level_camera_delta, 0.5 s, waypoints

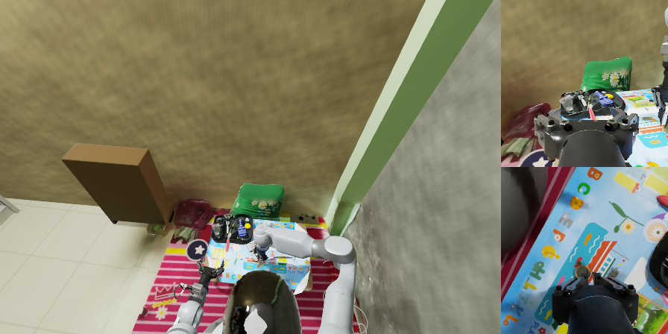R 87 1261 497, 0 100 -1, -45 1 89, 9. L -157 1150 475, 21 27 94, 98 2 -22, 97. Camera 1274, 2 71 70, 100 -3 0

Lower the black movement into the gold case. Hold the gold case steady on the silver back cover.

R501486503501492500499 L536513495493517504450
